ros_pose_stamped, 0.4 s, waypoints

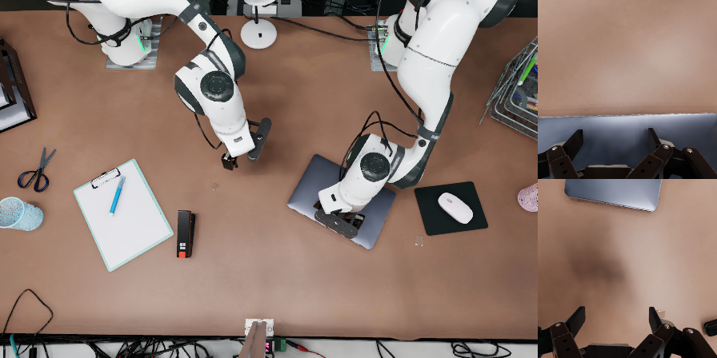R 473 -62 127, 2 6 -100, 94 -34 -1, 88. L 661 232 22, 18 -10 -98, -49 -87 0, 89. Camera 858 28 1039, -31 0 -95, -1 100 0
right_pose: {position: {x: 0.4729, y: -0.0622, z: 0.1273}, orientation: {x: -0.819, y: -0.573, z: -0.024, w: 0.020}}
right_gripper: {position: 0.0881}
left_pose: {position: {x: 0.6610, y: 0.2325, z: 0.0217}, orientation: {x: 0.962, y: -0.252, z: 0.098, w: 0.026}}
left_gripper: {position: 0.0887}

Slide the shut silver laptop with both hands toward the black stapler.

right_pose: {position: {x: 0.4724, y: -0.0624, z: 0.1273}, orientation: {x: -0.818, y: -0.574, z: -0.026, w: 0.020}}
right_gripper: {position: 0.0886}
left_pose: {position: {x: 0.6467, y: 0.3074, z: 0.0598}, orientation: {x: 0.877, y: -0.475, z: 0.072, w: 0.023}}
